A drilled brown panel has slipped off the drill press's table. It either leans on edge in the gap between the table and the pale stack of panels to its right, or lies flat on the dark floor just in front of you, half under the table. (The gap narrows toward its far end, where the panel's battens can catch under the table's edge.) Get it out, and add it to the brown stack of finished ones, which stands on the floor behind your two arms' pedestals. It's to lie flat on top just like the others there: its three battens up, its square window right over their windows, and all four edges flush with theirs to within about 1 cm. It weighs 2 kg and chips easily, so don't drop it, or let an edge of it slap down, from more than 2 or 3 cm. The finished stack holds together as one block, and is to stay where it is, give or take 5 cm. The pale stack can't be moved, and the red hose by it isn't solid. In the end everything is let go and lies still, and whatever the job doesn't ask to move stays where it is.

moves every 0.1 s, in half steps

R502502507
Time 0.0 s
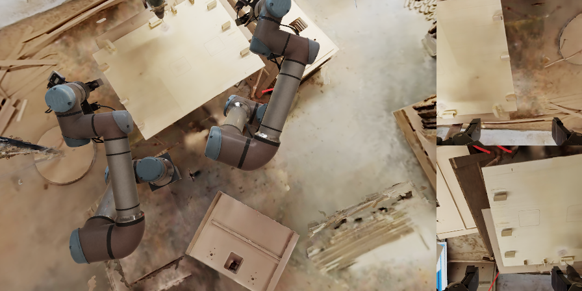C582 R535755429479587545410501457088 L371756352481587545409502458087

R510512524496498499500
R522526551490496499500
R537546584484494497500
R551570616478492498500
R563600644472488496500
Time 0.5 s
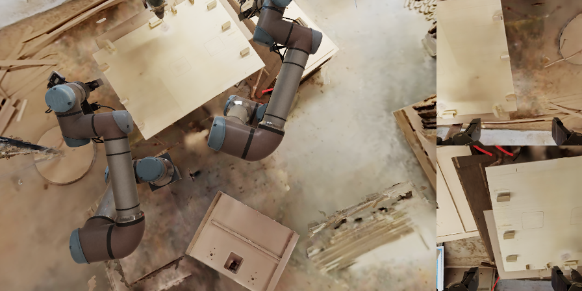C582 R539760438479590539411498455088 L371756352481587545409502458087

R571634667466486496500
R576668684461484497500
R559640643470486497500
R559668645468486497500
R557696644466484496500
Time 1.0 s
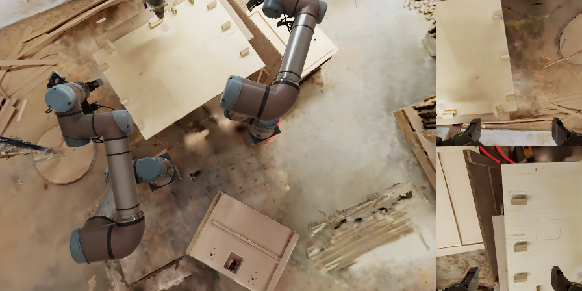C582 R549782462478595521414491450088 L371756352481587545409502458087

R545662614473486498500
R547694616470484497500
R544722611467484498500
R534682588475486499500
R532708583473486500500
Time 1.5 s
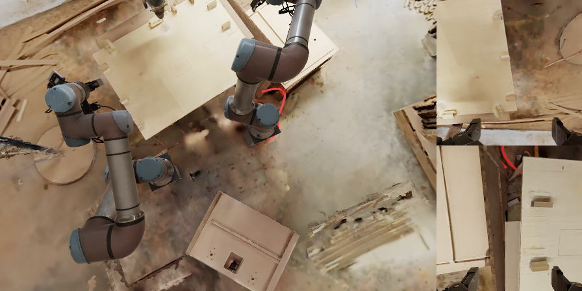C582 R555808478478597505418484445088 L371756352481587545409502458087

R528720573473484500500
R527734564471484500500
R522730552471484500500
R518704539475486499500
R511656524481490501500
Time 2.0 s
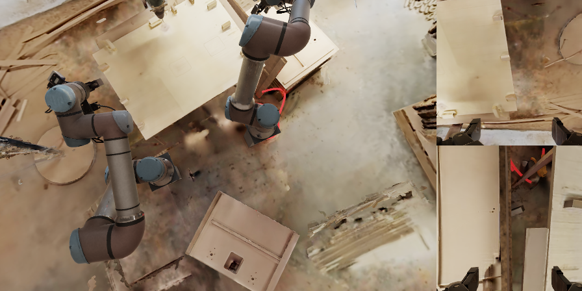C582 R559844489479597488422476442088 L371756352481587545409502458087

R508602515487492500500
R504560507494496500500
R503530505
R501514502
R499506502
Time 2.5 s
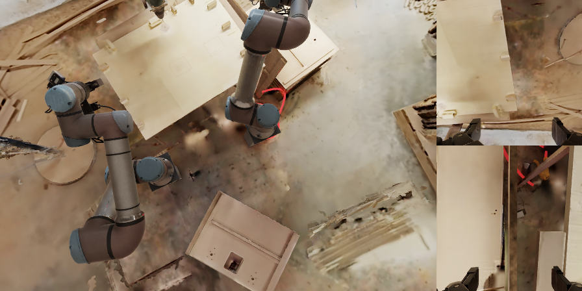C582 R560854490479596484424473441088 L371756352481587545409502458087

R499504502
hold
hold
R498514499500500500460
R495524496501500498460
R491534495501500498460
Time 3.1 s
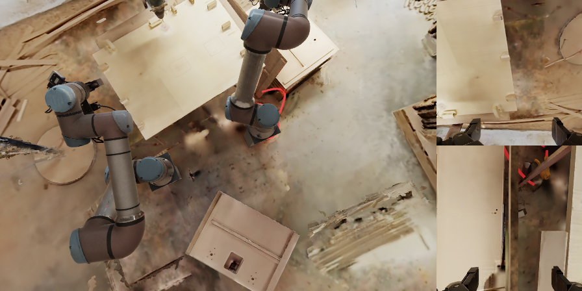C582 R560854490479596484424473441088 L371756352481587545409502458087

R492532493
R492534493500500500460
R492536493500500500472
R492536493500500500485
R492536493500500500485
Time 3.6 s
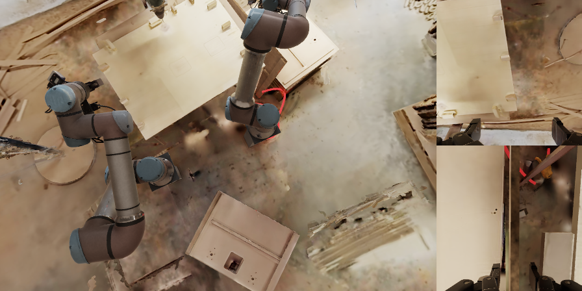C582 R559860489479597484424474441036 L371756352481587545409502458087

R492534493500500500493
R492532493
R492530493
R493528496
R493526496
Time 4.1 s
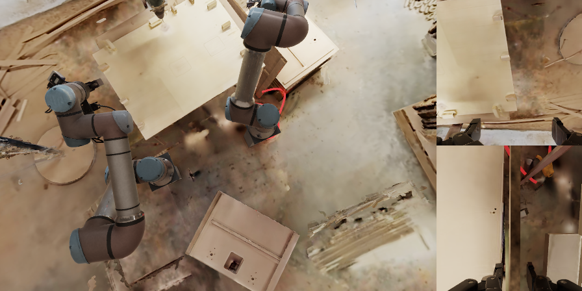C582 R558865488480597484424474441032 L371756352481587545409502458087

R493522496
R495520496
R495518496
R497516497
R497514497
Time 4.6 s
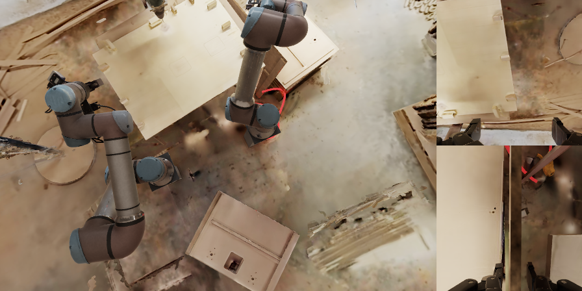C582 R557867488480597484424474441032 L371756352481587545409502458087

R497514497
R497512497
R497512497
R497512497
R497510497
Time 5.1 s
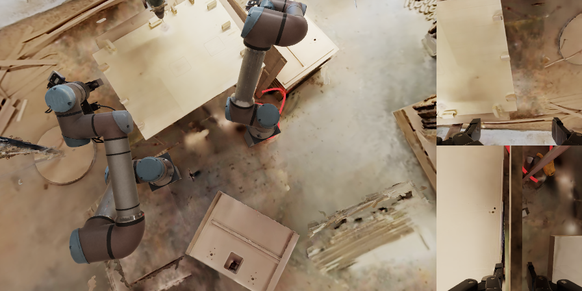C582 R557869487480597484424474441032 L371756352481587545409502458087

R497510497
R497510497
R497510497
R496510499
R496510499
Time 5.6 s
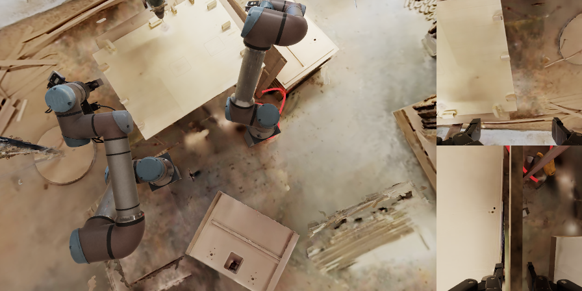C582 R556870487480597484424474441032 L371756352481587545409502458087

R496510499
R497510497
R497508497
R499506498
R499504498
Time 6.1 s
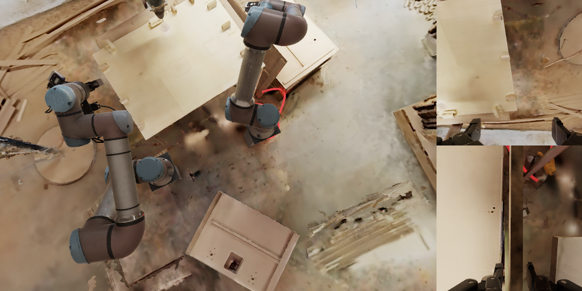C582 R556871487480597484424474441032 L371756352481587545409502458087

R498504499
hold
R498502499500500500468
R500500500500500500468
R500500500500500500468
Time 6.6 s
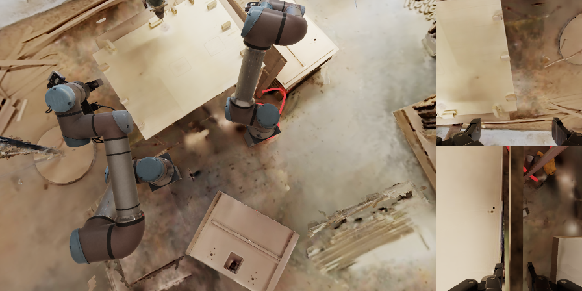C582 R556872487479597484424474441026 L371756352481587545409502458087

hold
R500500500500500500480
R500500500500500500487
R500500500500500500487
R500500500500500500487
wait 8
R500496500
R500494500
R502490501
R501486502
R503480503
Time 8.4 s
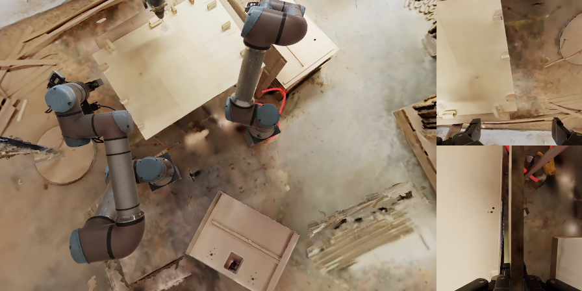C582 R556872487479596484424474441013 L371756352481587545409502458087

R507474504
R512472502
R517472499
R526470491
R530470484
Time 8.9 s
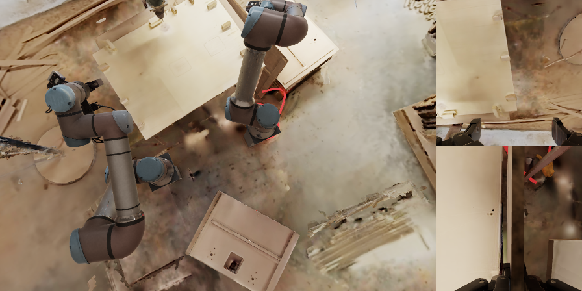C582 R557869486479596483424473441013 L371756352481587545409502458087

R525476487
R526476483502498499490
R529474481
R531474480
R534472477
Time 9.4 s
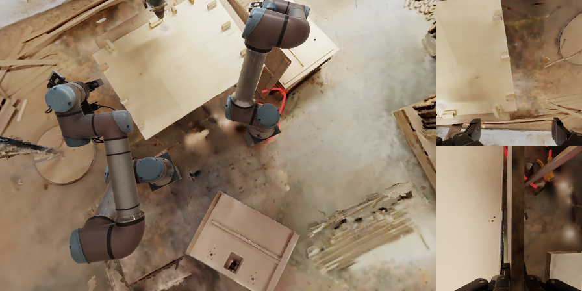C582 R561867483480596484424474440014 L371756352481587545409502458087

R534470477
R535470475500500500490
R535470475
R535470475
R535470473
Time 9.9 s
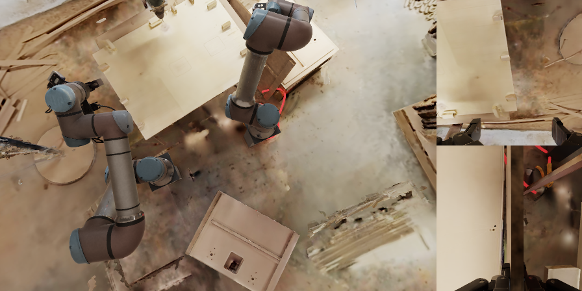C582 R565864479480596483424474440013 L371756352481587545409502458087

R535470473
R535470473502498501490
R535470473
R527476479
R527476479
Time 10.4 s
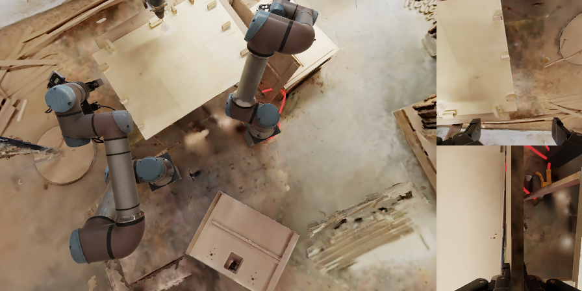C582 R570860474479596483425473440014 L371756352481587545409502458087

R527476479
R530474476
R533472474
R533470472
R533470472
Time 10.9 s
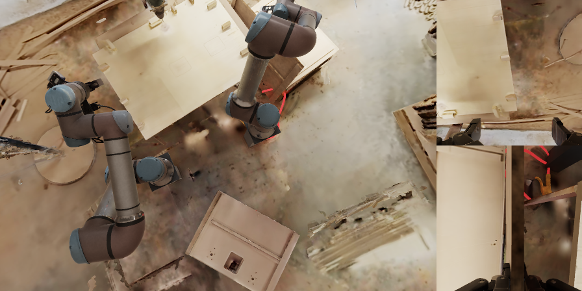C582 R574857470479596483425473439014 L371756352481587545409502458087

R533470472
R534470471
R534470471
R534470471500500500490
R534472471
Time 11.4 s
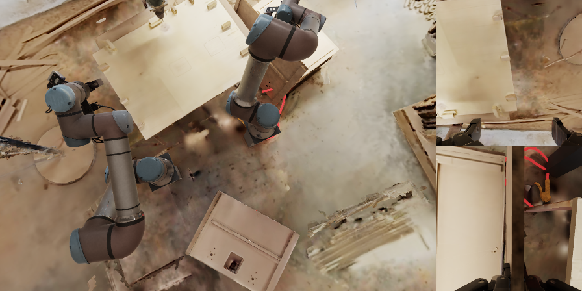C582 R579854466479596483425473439014 L371756352481587545409502458087

R534472471
R534472471
R534472471
R534470471
R534470471
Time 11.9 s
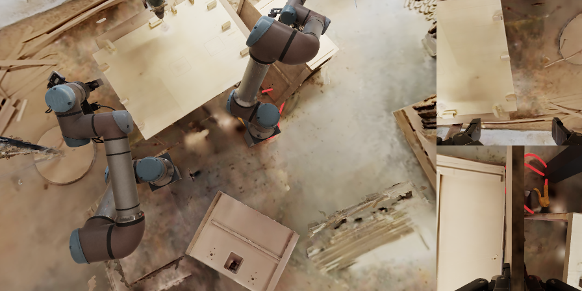C582 R584850461479596483425473439014 L371756352481587545409502458087

R534470471
R534470471500500500490
R532472470
R532470470
R532470470
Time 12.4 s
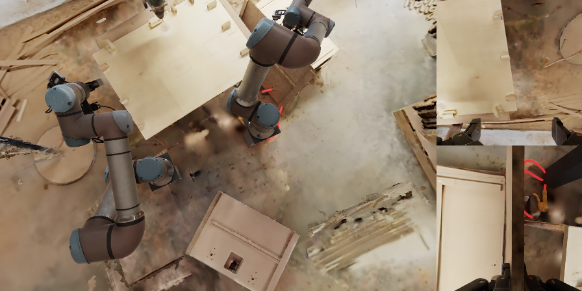C582 R589847457479596483425473439014 L371756352481587545409502458087

R532470470
R534470471
R532470470
R532470470
R532470470
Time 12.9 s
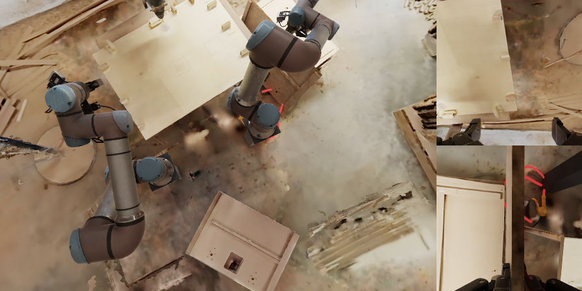C582 R593843452479596483425472439014 L371756352481587545409502458087

R532470470
R532470470
R532470470
R532470470500502500490
R547458456
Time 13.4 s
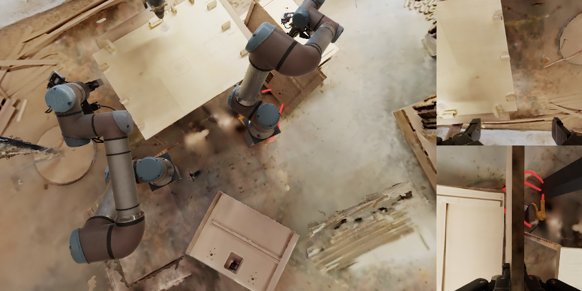C582 R598839448479596483425472440014 L371756352481587545409502458087

R562446441
R574432428
R582422422
R585416419
R587412418
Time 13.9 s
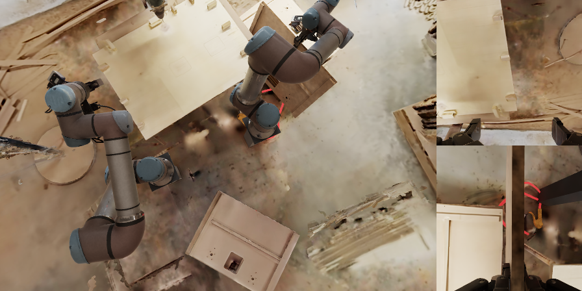C582 R608830437478596482425472440014 L371756352481587545409502458087

R588406422
R588402422
R585396425
R583392427
R578384436503496497490
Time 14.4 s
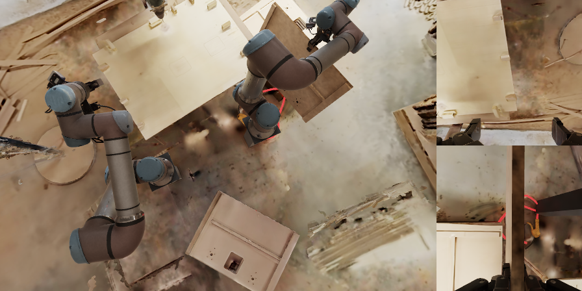C582 R621816426478596483425472440014 L371756352481587545409502458087

R574380443504494495490
R569380464510488488490
R568384483516484482490
R560398508521482477490
R555412527525480472490
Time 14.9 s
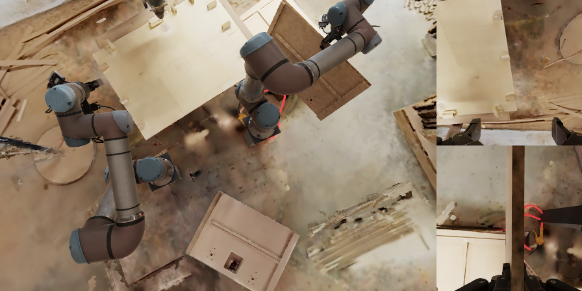C582 R631800421484598487428480434014 L371756352481587545409502458087

R546424541528480471490
R541434550530480469490
R530450540524484476490
R518464530516490482490
R509478517509494490490
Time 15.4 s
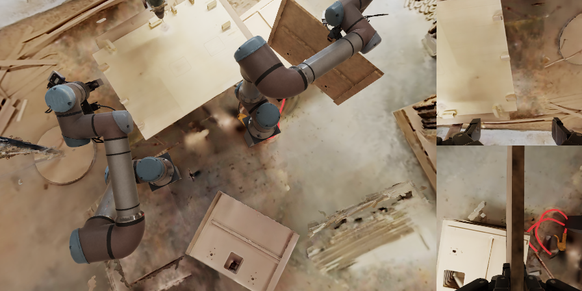C582 R636792427498600498432497426013 L371756352481587545409502458087

R505486510504496493490
R503490505
R501492502
R502492501
R502492501
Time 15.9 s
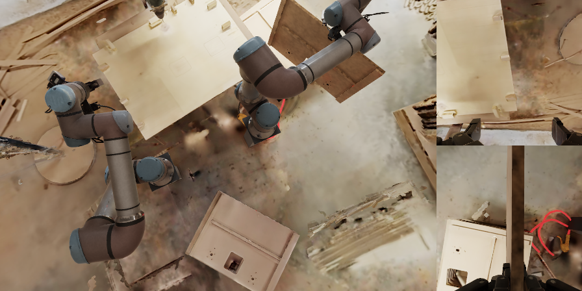C582 R637792428499600499433499426013 L371756352481587545409502458087

R502492501
R502492501
R502494501
R502496501
hold
hold
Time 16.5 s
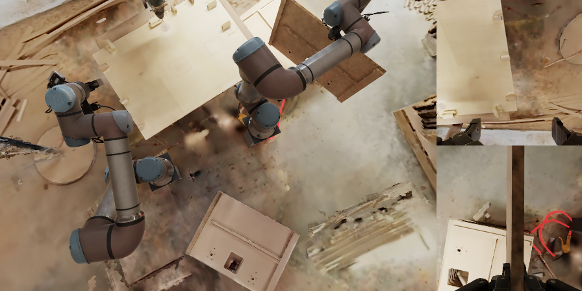C582 R637791428500600500433500425013 L371756352481587545409502458087

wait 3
R503500497
R512502489
R528502477
R548502460
R568502441499498502490
R586502421
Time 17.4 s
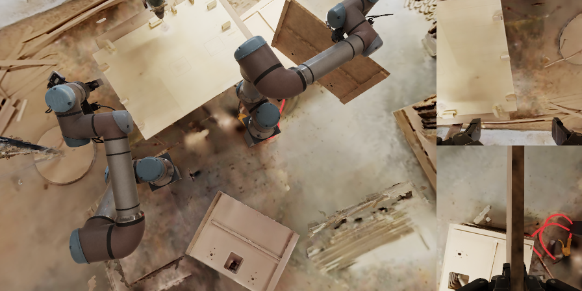C582 R642791424501600500434500425013 L371756352481587545409502458087

R603504399
R617504374501496502490
R626506350
R631506326501494502490
R633506302
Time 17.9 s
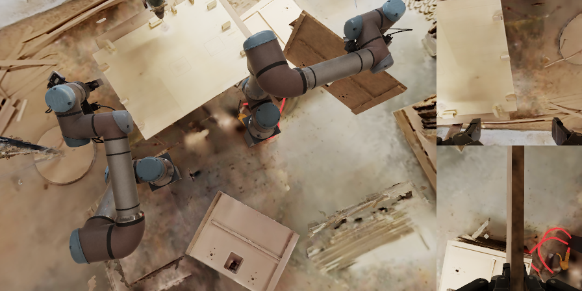C582 R660791404500600500435500424013 L371756352481587545409502458087

R630506276500494500490
R597504322
R588506303
R580506282500494500490
R575506245499494502490
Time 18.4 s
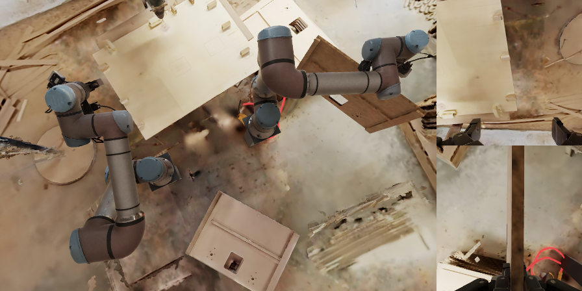C582 R676791374500600500437500422013 L371756352481587545409502458087

R556506291
R544506269499494502490
R528506247502494501490
R517506296
R501506266502494501490
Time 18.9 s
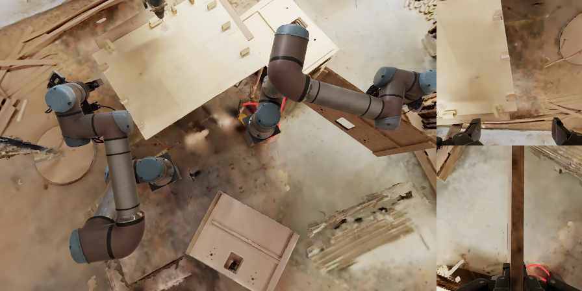C582 R683792339500600500440500420013 L371756352481587545409502458087

R483506244
R481506294
R462506265500496500490
R439506246500494500490
R444506295
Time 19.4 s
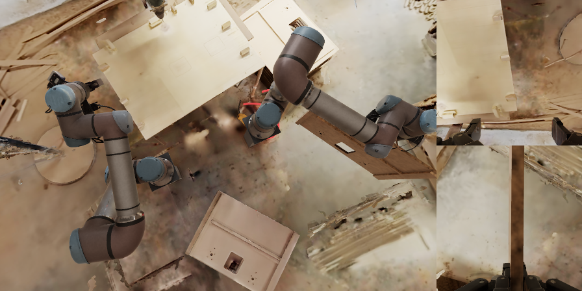C582 R679793304500600501442500419013 L371756352481587545409502458087

R420506273
R394506261500494500490
R409504310
R384504294500494500490
R359506288500494500490
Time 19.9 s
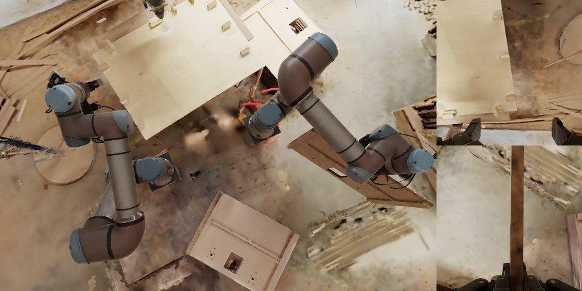C582 R666793271500600501444500417013 L371756352481587545409502458087

R383506333
R357506323
R334506323500494500490
R307506317500494500490
R340504358
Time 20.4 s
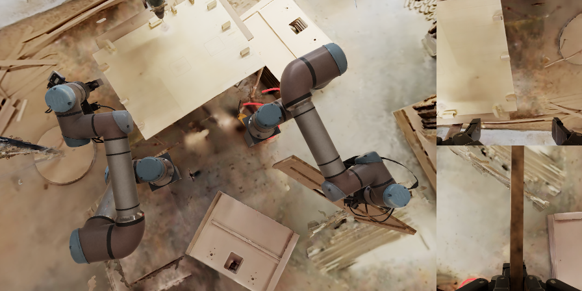C582 R643794243500600500446500416013 L371756352481587545409502458087

R327506367
R318506376500496500490
R300506379500494500490
R289506389
R289506401
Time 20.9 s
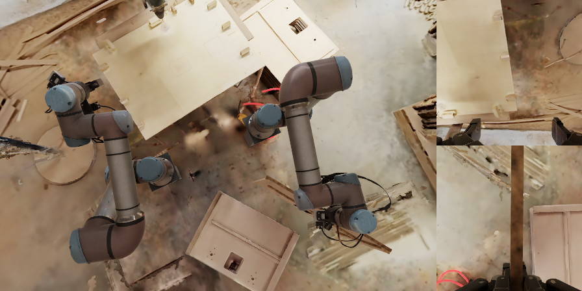C582 R615794224500600500449500414013 L371756352481587545409502458087

R301504419500496500490
R317504435
R337504451500496500490
R363504463
R391504474
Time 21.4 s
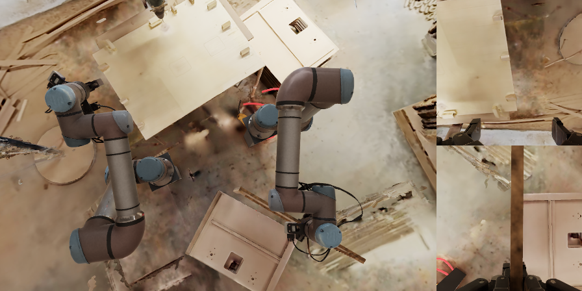C582 R589795214500600500450500413013 L371756352481587545409502458087

R422504483
R451504489
R472502496
R486502498
R494502498
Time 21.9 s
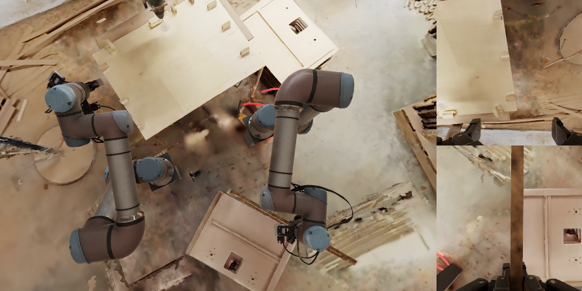C582 R581795213500600500451500413013 L371756352481587545409502458087

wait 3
L496502499
L486504492498494499500
L468508482498486499500
L447516467494476498500
L425522450492466498500
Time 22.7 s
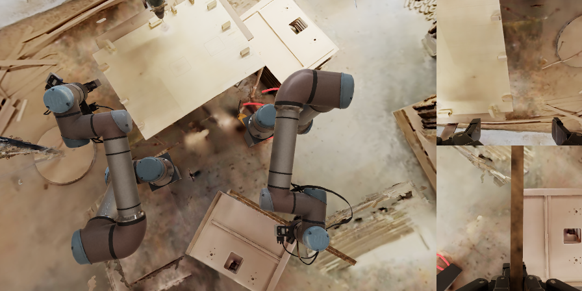C582 R581795212500600500451500413013 L368756350479588544411502454087

L404530431490456497500
L385536411489446495500
L371542388487438494500
L360548362488428492500
L355554335486420492500
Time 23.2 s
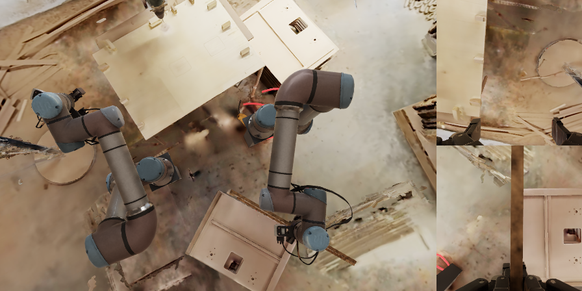C582 R581795212500600500451500413013 L350762336470590531428501430087

L355558308484414489500
L360562278484406489500
L397548323488428490500
L407550301488422490500
L421554278487418488500
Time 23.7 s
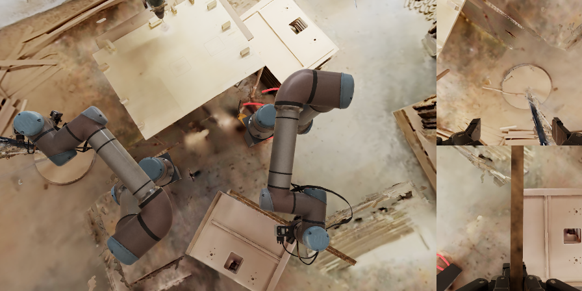C582 R581795212500600500451500413013 L331769307466593511464498407087

L432560239486406485500
L451548287489424488500
L469552263489416486500
L492556243489410486500
L499546293491428489500
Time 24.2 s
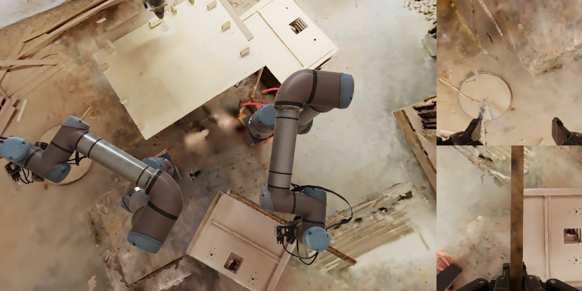C582 R581795212500600500451500413013 L323777272472596491507493401087

L523550265491418487500
L549554245490410484500
L545544294493428488500
L573550271494418484500
L603552260494412484500
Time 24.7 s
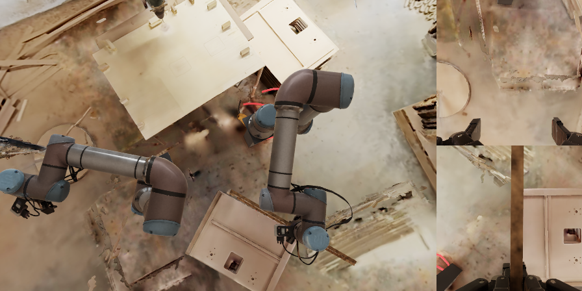C582 R581795212500600500451500413013 L329784237486596478547487412087

L591542308496428486500
L620548294494420484500
L651550290495414482500
L627540335496430486500
L658544328498424485500
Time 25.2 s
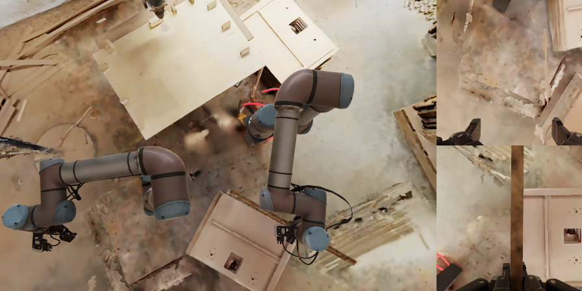C582 R581795212500600500451500413013 L347791206504596473577480439087

L684546334499418483500
L652538370500434487500
L676540371500428485500
L696542381501424484500
L722544385501418482500
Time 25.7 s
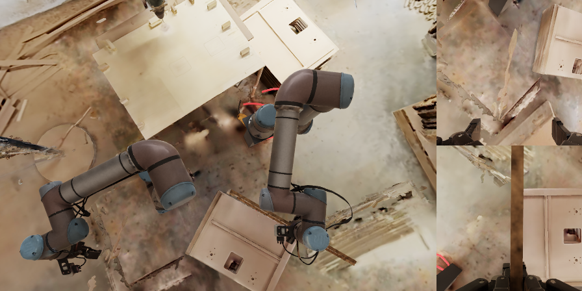C582 R581795212500600500451500413013 L372797185521595478592473472087

L680536414502434486500
L689536427502434486500
L693534443502436486500
L702536454502434486500
L703534465504434487500
